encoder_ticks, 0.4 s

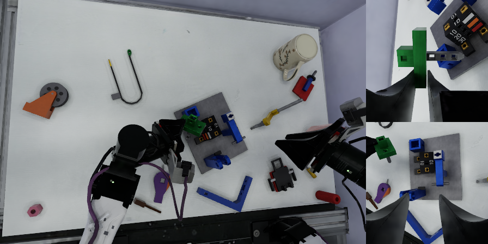R joints 18 75 82 -49 -15 13, 307 -151 273, 60 47 -65, 33 -88 -33, 40. L joints -20 88 43 20 49 70, 354 67 146, 31 -91 -27, -66 -1 -75, 14. Camera 297 199 700, 12 -23 -97, -2 -97 23
2255,2904,2986,1489,1878,2193,40,1825,3053,2543,2280,2605,2840,14

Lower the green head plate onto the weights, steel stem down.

2356,2982,3070,1489,1952,2192,40,1846,3058,2535,2337,2704,2962,0
